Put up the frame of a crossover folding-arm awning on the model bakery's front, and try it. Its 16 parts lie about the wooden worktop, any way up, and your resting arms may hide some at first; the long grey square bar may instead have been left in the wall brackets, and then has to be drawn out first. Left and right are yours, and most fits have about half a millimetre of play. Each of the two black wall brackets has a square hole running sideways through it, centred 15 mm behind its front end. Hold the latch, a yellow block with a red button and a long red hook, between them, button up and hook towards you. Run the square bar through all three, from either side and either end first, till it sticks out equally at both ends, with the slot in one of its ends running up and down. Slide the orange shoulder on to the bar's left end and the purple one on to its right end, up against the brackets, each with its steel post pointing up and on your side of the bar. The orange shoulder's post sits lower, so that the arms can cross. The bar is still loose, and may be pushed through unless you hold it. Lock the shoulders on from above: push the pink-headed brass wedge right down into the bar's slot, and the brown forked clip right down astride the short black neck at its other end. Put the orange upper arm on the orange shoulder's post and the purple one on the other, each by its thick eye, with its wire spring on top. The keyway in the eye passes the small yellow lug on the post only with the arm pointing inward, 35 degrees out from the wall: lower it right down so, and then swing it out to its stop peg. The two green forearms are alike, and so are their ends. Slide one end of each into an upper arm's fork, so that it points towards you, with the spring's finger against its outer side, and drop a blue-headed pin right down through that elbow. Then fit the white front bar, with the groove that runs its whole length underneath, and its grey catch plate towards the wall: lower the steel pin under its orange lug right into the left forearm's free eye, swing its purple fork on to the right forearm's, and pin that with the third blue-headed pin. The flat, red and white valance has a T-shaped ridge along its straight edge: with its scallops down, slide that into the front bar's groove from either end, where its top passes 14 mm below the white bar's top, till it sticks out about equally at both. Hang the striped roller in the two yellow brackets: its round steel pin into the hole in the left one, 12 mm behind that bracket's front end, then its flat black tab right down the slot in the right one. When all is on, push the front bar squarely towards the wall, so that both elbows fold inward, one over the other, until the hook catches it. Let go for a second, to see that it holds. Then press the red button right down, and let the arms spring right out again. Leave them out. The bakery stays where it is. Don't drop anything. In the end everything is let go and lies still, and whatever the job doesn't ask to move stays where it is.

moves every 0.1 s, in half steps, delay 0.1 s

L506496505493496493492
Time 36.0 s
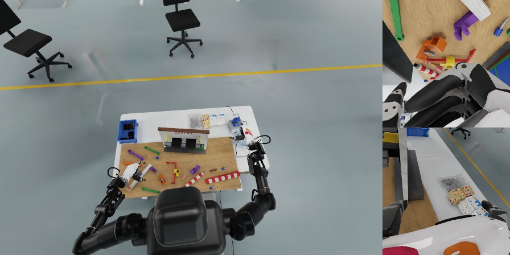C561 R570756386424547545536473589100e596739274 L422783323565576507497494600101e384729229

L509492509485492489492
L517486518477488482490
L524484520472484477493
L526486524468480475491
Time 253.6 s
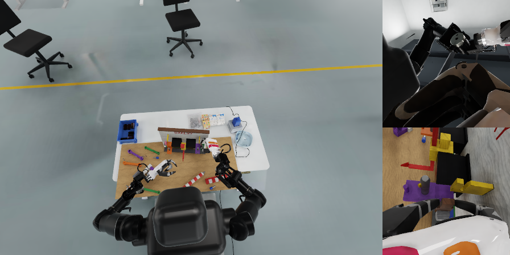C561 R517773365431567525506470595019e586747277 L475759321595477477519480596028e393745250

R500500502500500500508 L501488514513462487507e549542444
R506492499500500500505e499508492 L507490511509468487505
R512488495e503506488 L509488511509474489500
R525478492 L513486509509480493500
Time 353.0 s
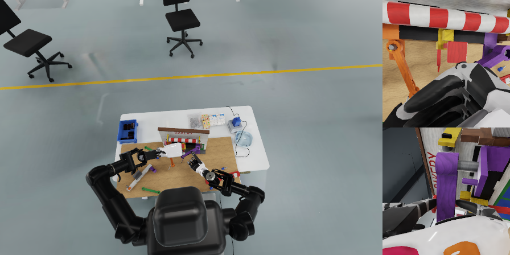C561 R499767352453475585498596527024e585745282 L480757347522593529597479491022e398692294

R502496498496496504490e515472515
R502494500498496502490
R500496500
R500498500498496504490
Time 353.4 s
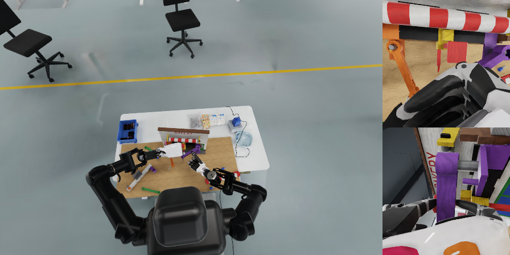C561 R499766352452476584496597525024e587741284 L480757347522593529597479491022e398692294

R500496500497496506490e511478511
Re511476511
R502496500498498502490
R502496498498496504490
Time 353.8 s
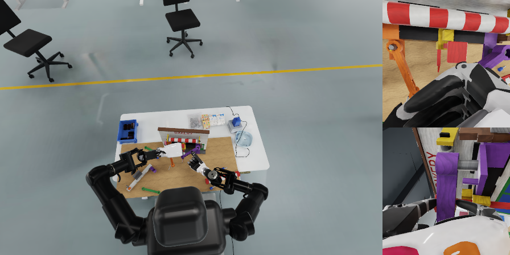C561 R499766352451476584493597524024e588739285 L480757347522593529597479491022e398692294

R500498498498496504490
R502500500
R500502500
R500504500e503482510
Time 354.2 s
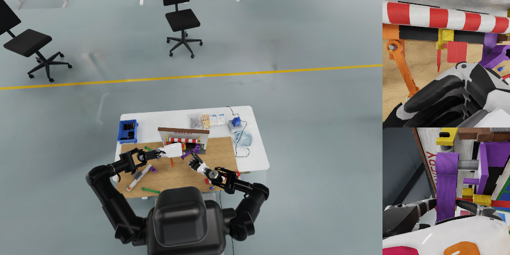C561 R500766352450476583492597523024e589738285 L480757347522593529597479491022e398692294

R500506500e503482512
R502506500
R502506500
R500506500
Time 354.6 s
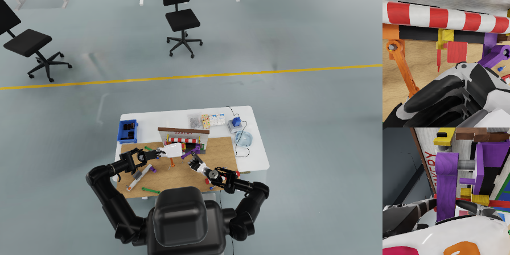C561 R499767352450476583492597523024e589737286 L480757347522593529597479491022e398692294

R500508500
R502506500
R502506498
R502504498
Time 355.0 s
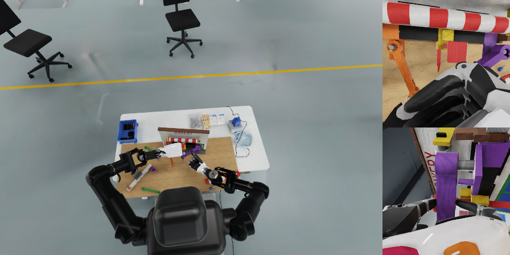C561 R499767352450475583492597524024e589737286 L480757347522593529597479491022e398692294

R502504498
R502504498
hold
hold
hold
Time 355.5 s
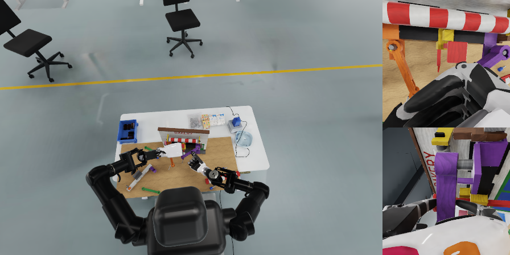C561 R499767352450476583491597523024e589736286 L480757347522593529597479491022e398692294

hold
R500504502
R500508502
R500510502
R498508500
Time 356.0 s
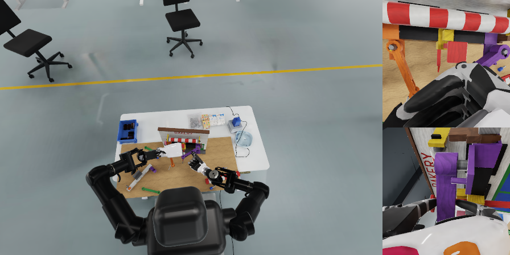C561 R500769352450476583492597522024e589736286 L480757347522593529597479491022e398692294

R498508500
R498508500
R498508500
R498508500
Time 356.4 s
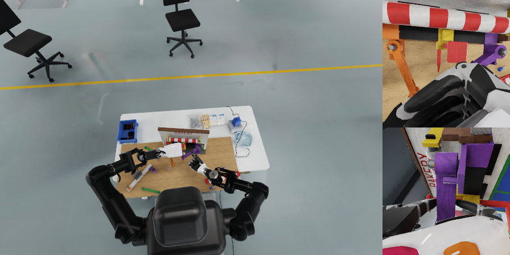C561 R500771352450476583492597523024e589737286 L480757347522593529597479491022e398692294

R498508500502500498490
R498508502502500496490
R498506500
R500504500
